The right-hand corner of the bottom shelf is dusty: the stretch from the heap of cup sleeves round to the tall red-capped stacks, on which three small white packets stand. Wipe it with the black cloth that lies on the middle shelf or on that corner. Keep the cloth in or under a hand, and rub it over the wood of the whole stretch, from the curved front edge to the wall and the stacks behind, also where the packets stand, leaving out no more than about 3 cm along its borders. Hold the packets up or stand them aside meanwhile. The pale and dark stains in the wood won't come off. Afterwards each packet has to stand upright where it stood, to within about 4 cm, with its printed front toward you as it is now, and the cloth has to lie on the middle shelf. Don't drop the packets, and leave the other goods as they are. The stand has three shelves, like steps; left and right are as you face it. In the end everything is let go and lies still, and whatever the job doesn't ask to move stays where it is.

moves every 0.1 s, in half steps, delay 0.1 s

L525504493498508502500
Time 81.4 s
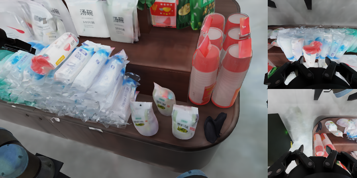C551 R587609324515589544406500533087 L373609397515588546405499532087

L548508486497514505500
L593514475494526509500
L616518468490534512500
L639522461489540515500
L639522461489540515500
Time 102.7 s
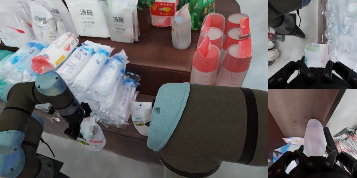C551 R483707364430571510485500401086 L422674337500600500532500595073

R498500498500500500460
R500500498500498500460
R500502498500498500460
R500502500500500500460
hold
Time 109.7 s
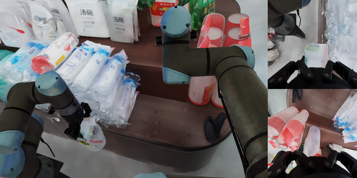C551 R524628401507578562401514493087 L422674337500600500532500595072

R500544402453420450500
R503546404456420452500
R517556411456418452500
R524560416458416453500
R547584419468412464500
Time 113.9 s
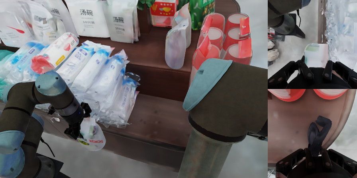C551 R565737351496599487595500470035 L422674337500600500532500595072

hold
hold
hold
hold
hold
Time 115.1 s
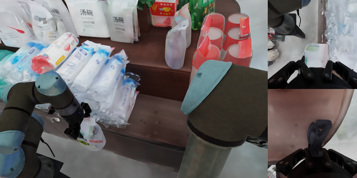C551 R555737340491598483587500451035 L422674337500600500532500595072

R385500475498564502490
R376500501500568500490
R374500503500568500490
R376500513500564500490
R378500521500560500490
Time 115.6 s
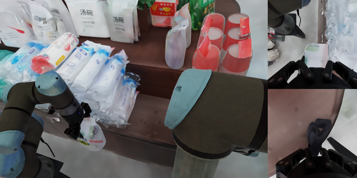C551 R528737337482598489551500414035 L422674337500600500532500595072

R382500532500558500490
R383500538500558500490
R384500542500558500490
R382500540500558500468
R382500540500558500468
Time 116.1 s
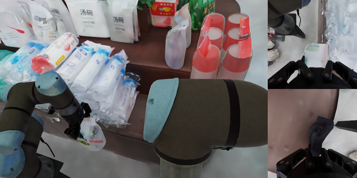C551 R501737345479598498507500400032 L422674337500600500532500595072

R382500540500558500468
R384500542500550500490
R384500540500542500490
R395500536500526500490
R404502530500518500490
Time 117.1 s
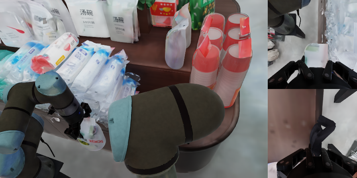C551 R468737356480598506467500405031 L422674337500600500532500595072

hold
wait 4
R508500531
R517500562
R528500598
R530500608
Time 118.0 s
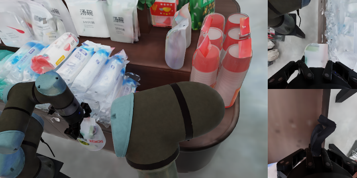C551 R470737366480598506467500405031 L422674337500600500532500595072

R534500618
R532500616
R534500616
R532502616
R531502600500514500490
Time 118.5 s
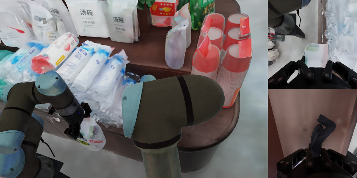C551 R478737393480598506467500406031 L422674337500600500532500595072

R527502582500528500490
R523500551500554500490
R519500535500570500490
R517500521500580500490
R514502518500578500490
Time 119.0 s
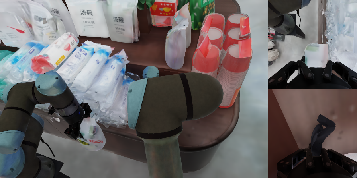C551 R483737406484598514432500427031 L422674337500600500532500595072

R519502512500578500490
R524502509500578500490
R529502502500580500490
R531502500500578498490
R541502492500580498490
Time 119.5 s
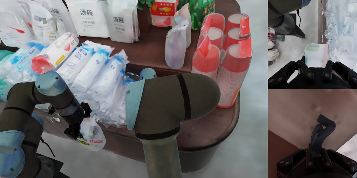C551 R489737408496598521402500482030 L422674337500600500532500595072

R551500488500578500490
R570498482500572500490
R579498478500562500490
R600498469500536498490
R613498463500514498490
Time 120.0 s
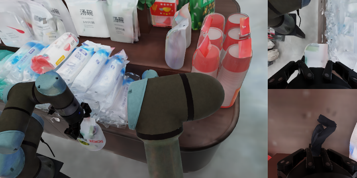C551 R503737404506598519406499533029 L422674337500600500532500595072

R620498459
R620498459
R618500458
R618500456
R614498450
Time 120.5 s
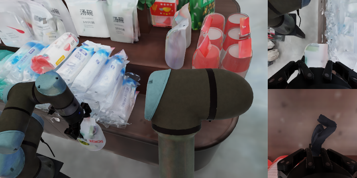C551 R530737394506598519405500532029 L422674337500600500532500595072

R611498445
R612498447
R613500453
R618500466
R619500474
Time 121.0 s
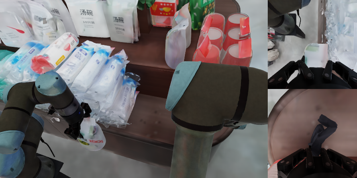C551 R556737383507598519405500533029 L422674337500600500532500595072

R620498478
R620498476
R619500472
R618500468
R618500466
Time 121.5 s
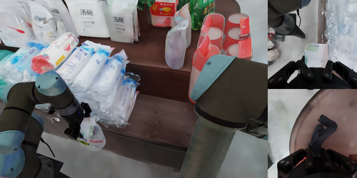C551 R583737378507598519405500533029 L422674337500600500532500595072

R617500464
R555500440
R493500414
R429498421
R414498446
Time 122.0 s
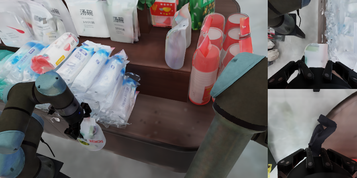C551 R592737363507598519405500533029 L422674337500600500532500595072

R394498493
R388500521
R382500540
R384500540
R384500540
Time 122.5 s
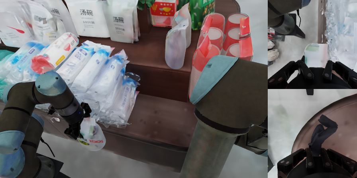C551 R567737367507598519405500533029 L422674337500600500532500595072

R384500540
R384500540
R384500540
R384500540
R384500540
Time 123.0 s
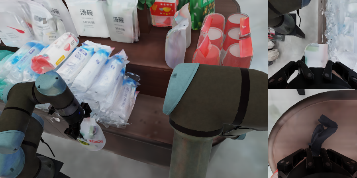C551 R541737376507598519405500533029 L422674337500600500532500595072

R383500538
R383500538
R381500538
R382500540
R384500540
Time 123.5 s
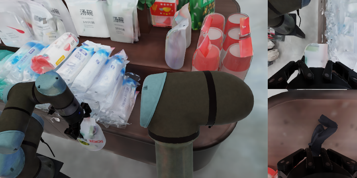C551 R514737386507598519405500533029 L422674337500600500532500595072

R383502538
R399502533
R414502528
R452500514
R478500504
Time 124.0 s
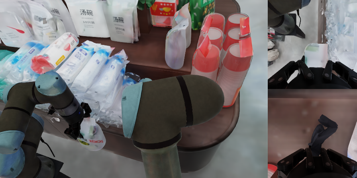C551 R493737393507598519405500533029 L422674337500600500532500595072

hold
hold
hold
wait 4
R487500468
R477500437
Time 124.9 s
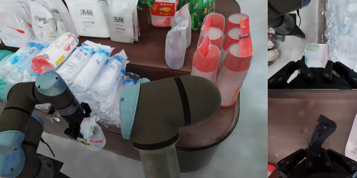C551 R492737392507598519405500533029 L422674337500600500532500595072

R508500417
R547500421
R591500437
R607498452
R617498462
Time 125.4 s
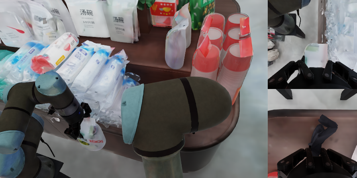C551 R503737375507598519405500532029 L422674337500600500532500595072

R616500460
R614500460
R616500460
R617498462
R617500462
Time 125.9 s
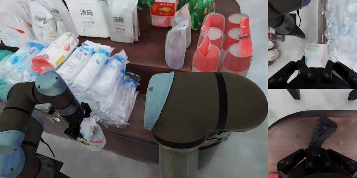C551 R530737366507598519405500532029 L422674337500600500532500595072

R617500462
R616500460
R616500460
R616500460
R617500462
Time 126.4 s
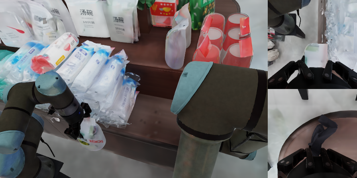C551 R556737357507598519405500532029 L422674337500600500532500595072

R616498460
R593498455
R571500449
R498500441
R442500436
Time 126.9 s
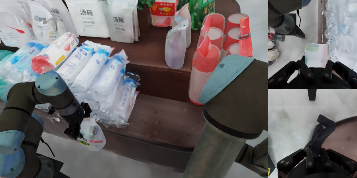C551 R574737346507598519405500533029 L422674337500600500532500595072

R393498467
R390500500
R386500531
R387500537
R386500540
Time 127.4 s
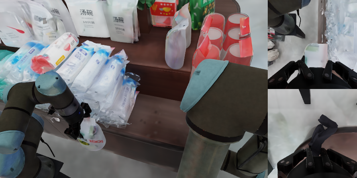C551 R549737345507598519405500533029 L422674337500600500532500595072

R386500540
R386502540
R384502540
R384502540
R386500540
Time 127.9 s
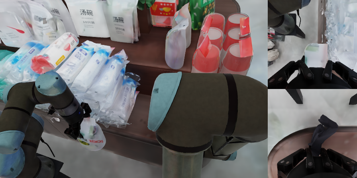C551 R522737354507598519405500532029 L422674337500600500532500595072

R386502540
R386502540
R384502540
R386502540
R399502535
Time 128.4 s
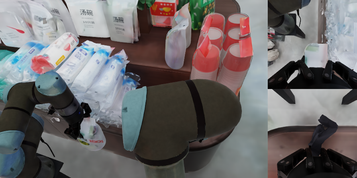C551 R496737363507598519405500532029 L422674337500600500532500595072

R414502530
R451502518
R479502508
hold
hold
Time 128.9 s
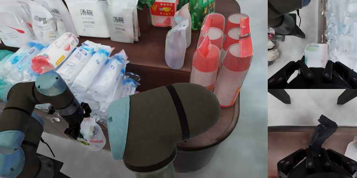C551 R485737367507598519405500532029 L422674337500600500532500595072

hold
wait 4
R505470503
R509442506
R517394513
R522372516
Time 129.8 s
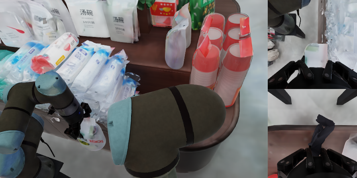C551 R487729367507598519405501533029 L422674337500600500532500595072

R521354524
R516356529
R508358541500496500490
R504360548500492500490
R501362555500490502490
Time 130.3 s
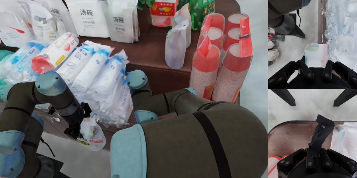C551 R490697375507598518405501531029 L422674337500600500532500595072

R499364555500490502490
R497364558498492500490
R497364556498490500490
R501368563498490500490
R502372569498490502490
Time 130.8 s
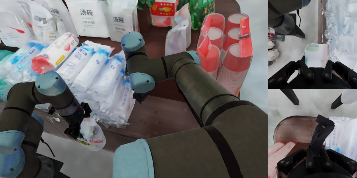C551 R490666388504598517403500523029 L422674337500600500532500595072

R507398595498492500490
R511422612
R517464631
R520488637
R522508640
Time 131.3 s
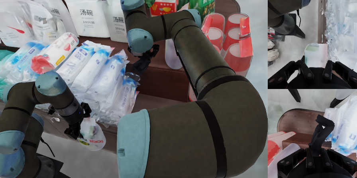C551 R493650414504599517402500520029 L422674337500600500532500595072

R522510640
R522512640
R522514638
R521528612
R518542586
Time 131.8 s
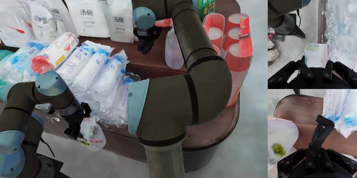C551 R498653446504598517402500520029 L422674337500600500532500595072

R515556556
R513560546
R507556525
R503544514
R500524500
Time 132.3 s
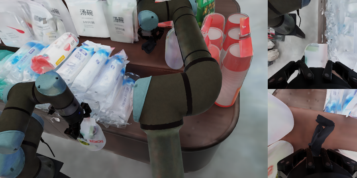C551 R500665455504599517402500520029 L422674337500600500532500595072

R500512498
hold
R498496500
R498496500
R500496500
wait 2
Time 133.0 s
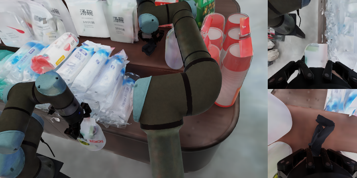C551 R500667455504599517402500520029 L422674337500600500532500595072

hold
hold
hold
R500500500500500500540
R500500500500500500540
R500500500500500500540
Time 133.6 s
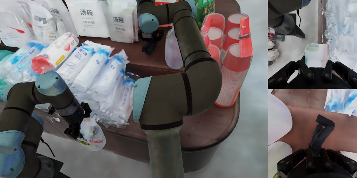C551 R500667455504599517402500520038 L422674337500600500532500595072

R500500500500500500532
R500500500500500500520
R500500500500500500509
hold
hold
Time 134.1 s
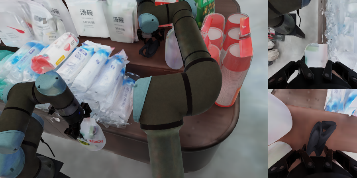C551 R500667455504599517402500520070 L422674337500600500532500595072

hold
hold
hold
hold
hold
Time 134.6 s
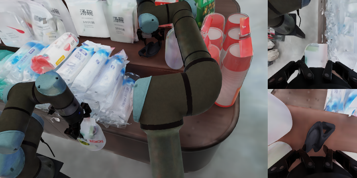C551 R500667455504599517402500520070 L422674337500600500532500595072

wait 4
R496472491
R492442483
R489410467
R486400460
R482402432518498496505
R480412412533498493505
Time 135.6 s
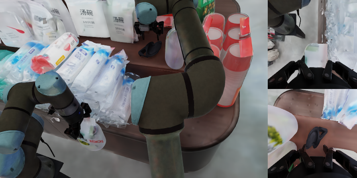C551 R498649447504598519402500519071 L422674337500600500532500595071

R477418386549498492509
R478422384551498492500
R477428376551496492509
R479426378551496490505
R511432385545498491508
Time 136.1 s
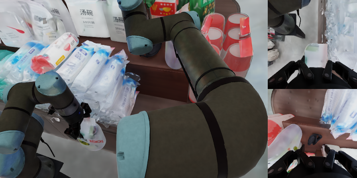C551 R493632420509582556401500517084 L422674337500600500532500595071

R544434395541498492500
R594452430524498495500
R622466459510500498500
R634486487
R625494493
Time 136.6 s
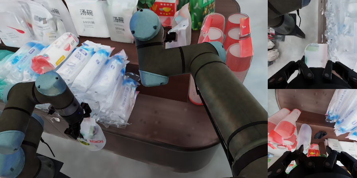C551 R514621405512571570401500516088 L422674337500600500532500595071

R583520518
R548536537
R513536534
R507514515
hold
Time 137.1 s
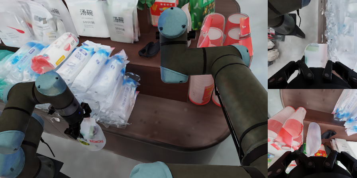C551 R525626409512571570401500516088 L422674337500600500532500595071

hold
R502516518
R503530534
R505544546500502500500
R505546546
R506542542
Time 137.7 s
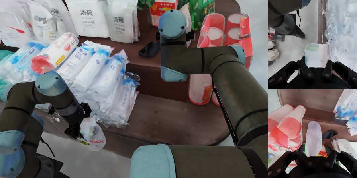C551 R526632416512571570401500517088 L422674337500600500532500595071

R504538538
R504530532
R506530529
R504516518500500500460
R502510508500500500460
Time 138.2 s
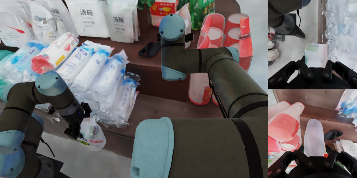C551 R527639423512571570402500517086 L422674337500600500532500595071

R500502500500500500460
R500502500500500500460
R500504500500500500460
R500502500500500500460
hold
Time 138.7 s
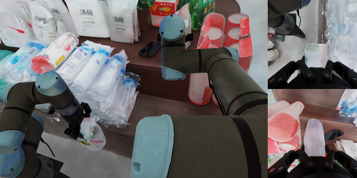C551 R527638423512570570401500517075 L422674337500600500532500595071

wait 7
R499486494
R496470489
R495456485
R493446485
R496462491
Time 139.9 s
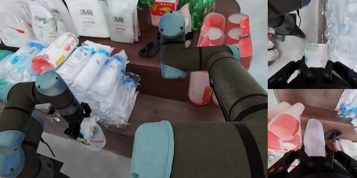C551 R526634421512571569401500517075 L422674337500600500532500595071

R497478496
R498492502
R498492502
R500492500
R500496500
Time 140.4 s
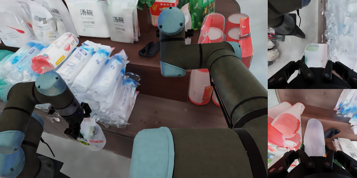C551 R526631420512571570401500517075 L422674337500600500532500595071

hold
hold
hold
R488498472500494500490
R476496444500486500490
R457492399500476500490
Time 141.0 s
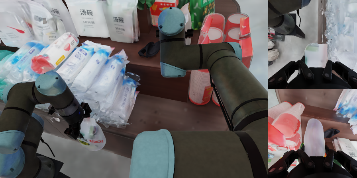C551 R524630416510571570401500514075 L422674337500600500532500595071

R449490380500470500490
R440498363500466500490
R440508365500464500490
R442532377498450500490
R447550390498438500490
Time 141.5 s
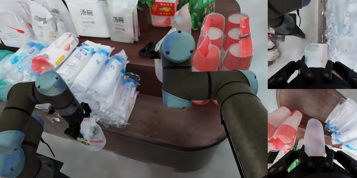C551 R511631387490571570401500486075 L422674337500600500532500595071

R450576406500426500490
R452590414500424500490
R455604421500422500490
R456606425500422500490
R459610431500420500490
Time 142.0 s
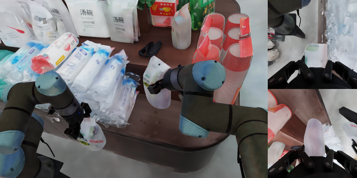C551 R500651367452571551427500431075 L422674337500600500532500595071

R461610439500420500490
R464620454500432500490
R467626468500444500490
R472640491500458500490
R472644504498462500490
